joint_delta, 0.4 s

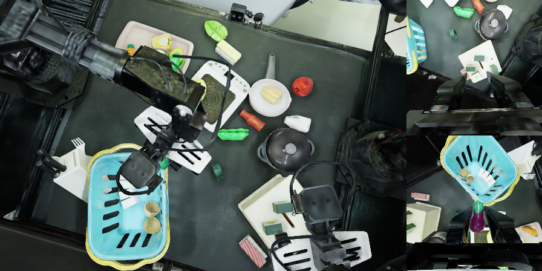R joints -10 19 -15 -26 92 105, 160 -60 193, 43 -20 -88, -41 -91 1, 27. L joints 48 -2 3 -11 93 110, 225 223 228, -19 -10 -98, -46 89 0, 49. Camera 163 30 750, -13 -4 -99, -26 96 -1

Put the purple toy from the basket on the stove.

R583554468515516577488 L500500500500500500501
